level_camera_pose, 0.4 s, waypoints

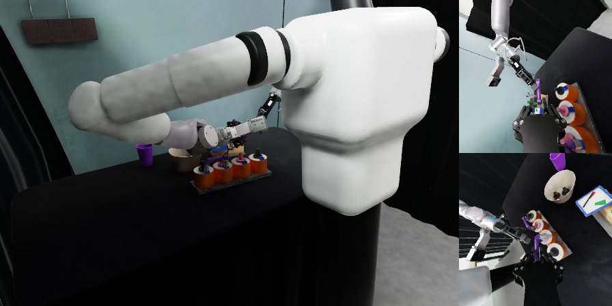R 82 344 1052, -56 67 -49, 5 62 79, 11. L 43 345 1008, 47 21 86, 30 88 -38, 26. Camera 525, 0 39 92, 100 1 0
R520586513444567451505562579011 L511586502547521586530588462026

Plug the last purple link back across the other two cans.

R520586513444567451505561579000 L515589510545520587531588464027
